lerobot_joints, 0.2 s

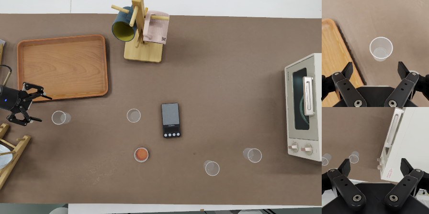R joints -3 -5 0 -93 -3 83 -15, 502 -452 373, -8 -5 -100, 22 -98 3, 87. L joints -12 11 19 -118 -33 104 143, 496 414 84, -21 -54 -82, -92 39 -2, 87. Camera 434 -16 865, 9 0 -100, 0 -100 0
{"right_j1.pos": -3.5, "right_j2.pos": -5.2, "right_j3.pos": 0.2, "right_j4.pos": -92.5, "right_j5.pos": -3.4, "right_j6.pos": 83.1, "right_j7.pos": -14.7, "right_grip.pos": 100, "left_j1.pos": -11.9, "left_j2.pos": 11.2, "left_j3.pos": 19.5, "left_j4.pos": -118.2, "left_j5.pos": -33.4, "left_j6.pos": 103.6, "left_j7.pos": 142.7, "left_grip.pos": 99}

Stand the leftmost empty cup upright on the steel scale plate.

{"right_j1.pos": -3.5, "right_j2.pos": -5.2, "right_j3.pos": 0.2, "right_j4.pos": -92.5, "right_j5.pos": -3.4, "right_j6.pos": 83.1, "right_j7.pos": -14.7, "right_grip.pos": 100, "left_j1.pos": -11.7, "left_j2.pos": 10.6, "left_j3.pos": 19.7, "left_j4.pos": -118.5, "left_j5.pos": -31.8, "left_j6.pos": 102.5, "left_j7.pos": 141.8, "left_grip.pos": 100}
